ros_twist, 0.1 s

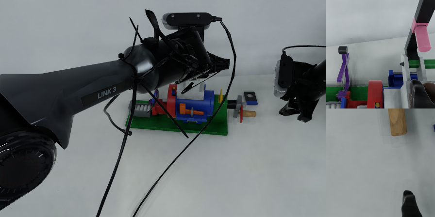R 454 -252 65, 33 25 -91, 92 -29 25, 36. L 470 -26 181, 76 -11 -64, -14 -99 0, 19. Camera -12 20 547, 69 4 -72, 0 -100 -5

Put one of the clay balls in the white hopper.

right_twist: {linear: {x: 0.000, y: 0.000, z: 0.000}, angular: {x: 0.00, y: 0.00, z: 0.00}}
right_gripper: {position: 0.036}
left_twist: {linear: {x: 0.000, y: -0.002, z: -0.016}, angular: {x: 0.00, y: 0.00, z: 0.00}}
left_gripper: {position: 0.000}
